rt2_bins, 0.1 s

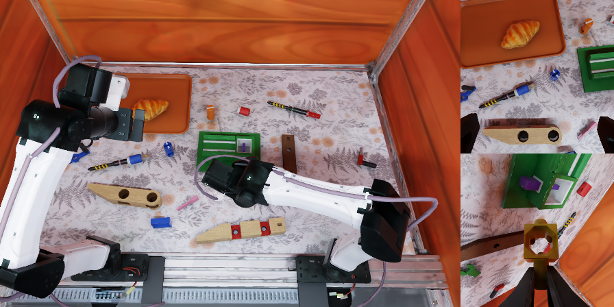R 239 -79 163, 68 -18 -71, 72 35 60, 11. L 274 239 332, 58 -9 -81, -16 -99 -1, 90. Camera -146 5 957, 48 -2 -88, 0 -100 3

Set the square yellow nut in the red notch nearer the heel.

0 121 128 128 121 130 140 255 128 128 128 128 128 128 2
